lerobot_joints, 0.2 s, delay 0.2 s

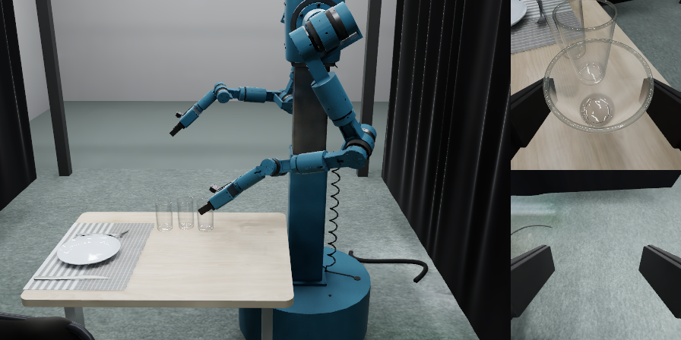R joints 110 -90 74 78 -10 -52 -157, 587 -416 199, 73 -2 -68, -4 -100 -1, 72. L joints -59 -97 120 -97 39 23 -22, 376 209 92, 74 -28 -62, -36 -93 -1, 72. Torso joints 317. Base. Camera 174 1963 875, 2 -94 -34, -100 -2 0
{"right_j1.pos": 109.9, "right_j2.pos": -89.5, "right_j3.pos": 74.0, "right_j4.pos": 78.0, "right_j5.pos": -10.1, "right_j6.pos": -52.1, "right_j7.pos": -157.3, "right_grip.pos": 100, "left_j1.pos": -59.2, "left_j2.pos": -96.6, "left_j3.pos": 119.6, "left_j4.pos": -97.1, "left_j5.pos": 39.2, "left_j6.pos": 22.8, "left_j7.pos": -22.3, "left_grip.pos": 100, "t1.pos": 317.0, "forward.pos": 0.0, "left.pos": 0.0, "turn_left.pos": 0.0}

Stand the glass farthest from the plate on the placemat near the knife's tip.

{"right_j1.pos": 109.9, "right_j2.pos": -89.5, "right_j3.pos": 74.0, "right_j4.pos": 78.0, "right_j5.pos": -10.1, "right_j6.pos": -52.1, "right_j7.pos": -157.3, "right_grip.pos": 100, "left_j1.pos": -60.0, "left_j2.pos": -96.7, "left_j3.pos": 119.5, "left_j4.pos": -95.8, "left_j5.pos": 40.5, "left_j6.pos": 22.2, "left_j7.pos": -24.5, "left_grip.pos": 100, "t1.pos": 317.0, "forward.pos": 0.0, "left.pos": 0.0, "turn_left.pos": 0.0}
